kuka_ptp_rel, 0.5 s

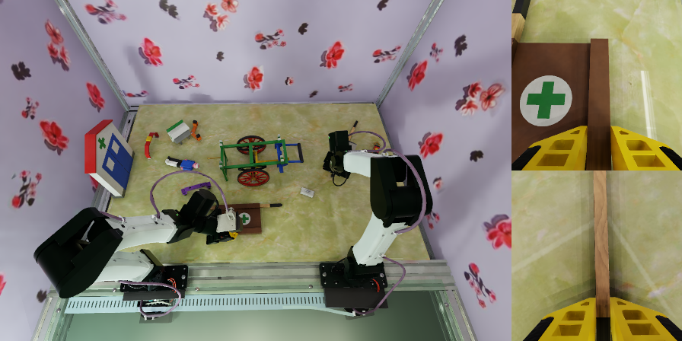R joints 5 105 54 -13 16 30, 393 -324 13, 44 -25 -87, -50 -87 0, 10. L joints -43 78 18 5 30 37, 142 65 23, 3 -71 -71, -100 -4 -1, 17. Camera -106 -5 847, 50 -1 -86, -1 -100 0

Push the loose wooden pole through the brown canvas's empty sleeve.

R: PTP_REL {A1 0.12, A2 -9.62, A3 11.97, A4 -21.62, A5 0.01, A6 0.07}
R: GRIP(0.0)
L: PTP_REL {A1 21.30, A2 -8.55, A3 0.97, A4 -23.51, A5 9.95, A6 23.33}
L: GRIP(0.0)
